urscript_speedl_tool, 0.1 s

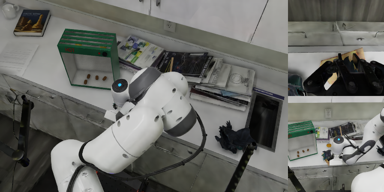R -85 1186 751, 5 98 18, -91 -3 40, 34. Camera 1227, 0 80 60, 100 0 0

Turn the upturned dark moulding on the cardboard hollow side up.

speedl(in_tool([-0.010, 0.003, -0.014, -0.01, 0.06, -0.01]), a=5)
rq_move(254)
